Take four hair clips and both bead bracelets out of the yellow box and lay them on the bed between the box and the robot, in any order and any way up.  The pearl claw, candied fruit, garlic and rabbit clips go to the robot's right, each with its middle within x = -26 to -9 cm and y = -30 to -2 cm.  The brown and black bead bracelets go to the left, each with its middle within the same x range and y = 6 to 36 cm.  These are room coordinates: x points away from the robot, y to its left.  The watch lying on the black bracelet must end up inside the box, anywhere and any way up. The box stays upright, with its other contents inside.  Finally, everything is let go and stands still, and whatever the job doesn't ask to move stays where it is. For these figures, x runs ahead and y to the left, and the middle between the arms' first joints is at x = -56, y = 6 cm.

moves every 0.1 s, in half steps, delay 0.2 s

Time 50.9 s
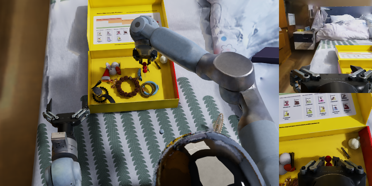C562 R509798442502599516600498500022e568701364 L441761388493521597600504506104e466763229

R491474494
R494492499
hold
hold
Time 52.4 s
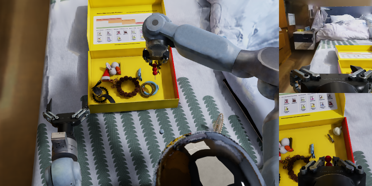C562 R518781427501599517600499500022e594696364 L441761388493521597600504506104e466763229

R519498457
R519500457
R531502447
R544504438
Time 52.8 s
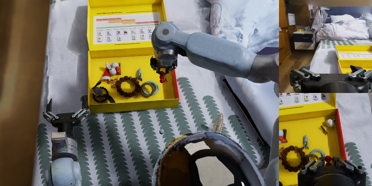C562 R525780418501599517600499500022e604695361 L441761388493521597600504506104e466763229

R521502457
R523502458e535484487
R535502448e547482479
R545500440
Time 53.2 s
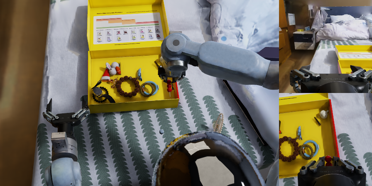C562 R531780408500599517600499500022e614695358 L441761388493521597600504506104e466763229

R521500459
R523502458
R535502448
R546504438
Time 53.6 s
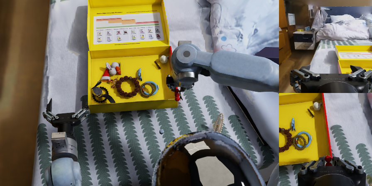C562 R538780399500599517600500500022e622693354 L441761388493521597600504506104e466763229

R523504458
R523504458e529484479
R535504448e541480472
R543504439
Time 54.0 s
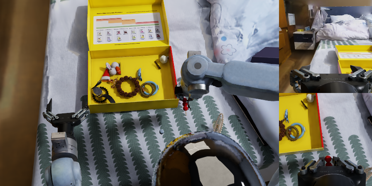C562 R544780390501599517600499500022e630692348 L441761388493521597600504506104e466763229

R523502460
R520518461
R529532457
R538542443
